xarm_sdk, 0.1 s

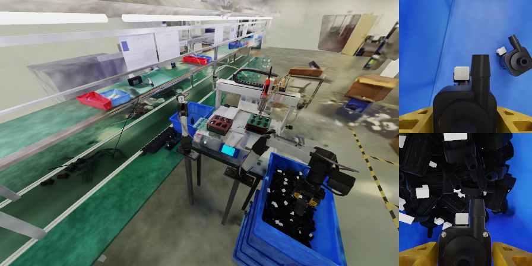R -136 -545 393, -13 -13 -98, -24 -96 16, 40. L 472 585 215, 38 12 -92, 26 -97 -2, 39. Camera -639 -262 1052, 66 38 -64, 50 -87 0
right.set_servo_cartesian([-135.9, -545.3, 393.4, 170.7, 5.4, -15.1])
right.set_gripper_position(358)
left.set_servo_cartesian([471.5, 584.5, 214.8, -178.8, -23.2, 14.3])
left.set_gripper_position(357)

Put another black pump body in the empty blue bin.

right.set_servo_cartesian([-172.0, -556.4, 371.6, 172.3, 8.7, -14.4])
right.set_gripper_position(256)
left.set_servo_cartesian([483.8, 578.0, 177.2, -180.7, -22.5, 13.9])
left.set_gripper_position(244)
